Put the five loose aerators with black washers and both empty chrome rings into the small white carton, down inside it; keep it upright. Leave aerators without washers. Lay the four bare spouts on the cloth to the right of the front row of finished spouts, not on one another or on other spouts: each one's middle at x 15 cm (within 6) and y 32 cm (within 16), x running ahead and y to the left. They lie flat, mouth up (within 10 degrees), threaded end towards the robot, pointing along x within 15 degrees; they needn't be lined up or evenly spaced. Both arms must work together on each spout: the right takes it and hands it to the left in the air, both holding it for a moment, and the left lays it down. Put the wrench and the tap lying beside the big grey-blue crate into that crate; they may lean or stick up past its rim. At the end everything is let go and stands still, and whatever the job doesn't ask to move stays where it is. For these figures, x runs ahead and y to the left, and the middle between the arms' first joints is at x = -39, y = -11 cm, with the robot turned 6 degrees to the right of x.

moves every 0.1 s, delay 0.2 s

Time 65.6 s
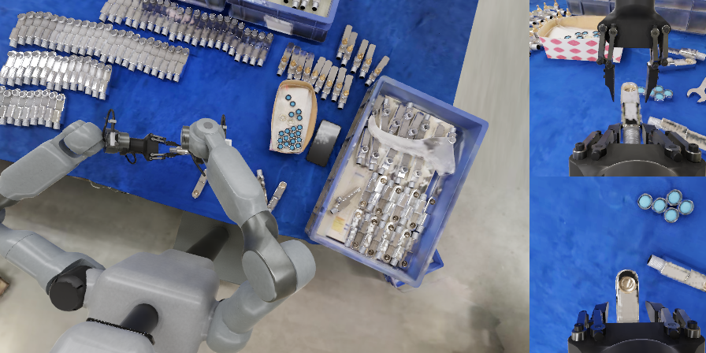C588 R439734284470595505496504400052e511625210 L426732284579561499499500400028e297681229

R528492484500523504500 L449505511500484498490
R535498478500526504500 L441507513500479498490
R535501477501527505500 L442508512500477498490
R535505475501527504500e520487453 L441509512500476498490
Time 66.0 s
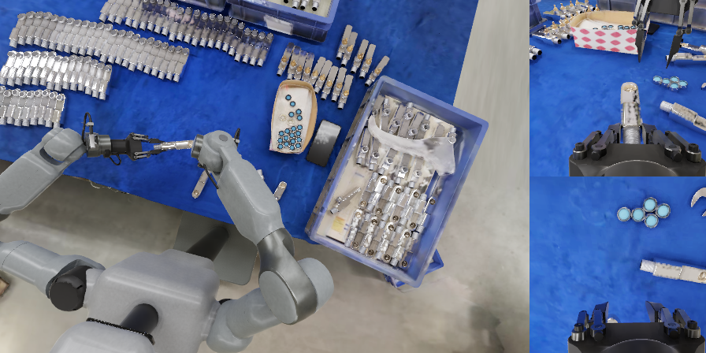C588 R451731279469593517461504408052e521622197 L404733291578559521525501403028e289684210

R535506475501527503500e508481454 L441510513500476498490
R539507476500527499500 L441511513500476498490
R538508475499527499500 L440512514501476498490
R536509475498527499500e492482466 L441512514501475498490
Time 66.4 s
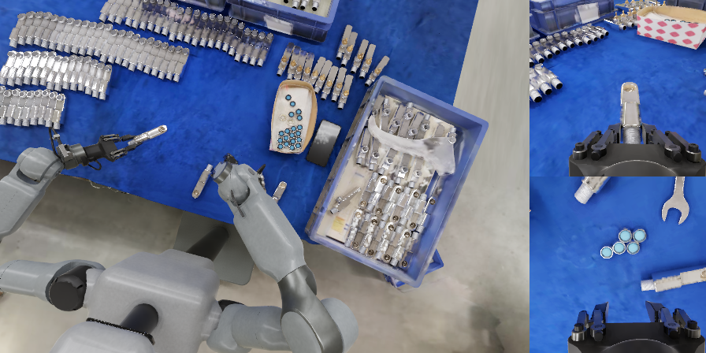C588 R464733271474592529431503428052e527618182 L381736297569556545554501416028e285686189

R536509475497527499500e481476470 L441513514501475498490
R539509476497527497500 L442514513501475498490
R538509476496527497500 L442515514501475498490
R536509476494526498500 L444518513502476499490
